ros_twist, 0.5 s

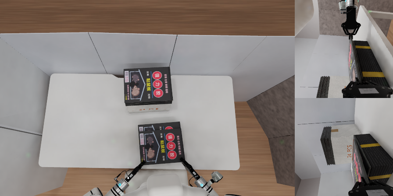R 163 -126 96, 77 63 -6, -7 0 -100, 7. L 150 85 95, 70 -71 -5, -7 -1 -100, 7. Camera 184 62 1372, 26 0 -97, -2 -100 0

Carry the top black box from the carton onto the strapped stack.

right_twist: {linear: {x: 0.000, y: 0.000, z: -0.026}, angular: {x: -0.01, y: 0.17, z: -0.02}}
right_gripper: {position: 0.026}
left_twist: {linear: {x: -0.004, y: -0.003, z: -0.026}, angular: {x: -0.02, y: 0.18, z: 0.00}}
left_gripper: {position: 0.026}
